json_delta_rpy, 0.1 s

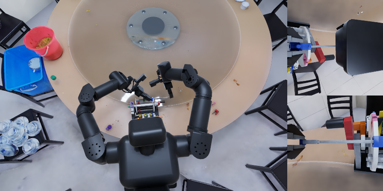R 365 -222 181, -68 -26 -69, 71 1 -70, 12. L 361 -49 176, -50 -71 -50, -71 1 70, 18. Camera 10 4 1258, 33 -1 -94, -9 -100 -2

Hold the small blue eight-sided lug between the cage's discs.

{"right": {"position": {"x": 0.2, "y": 0.7, "z": -0.1}, "grip": 0.00}, "left": {"position": {"x": -0.1, "y": 0.0, "z": -0.4}, "grip": 0.00}}
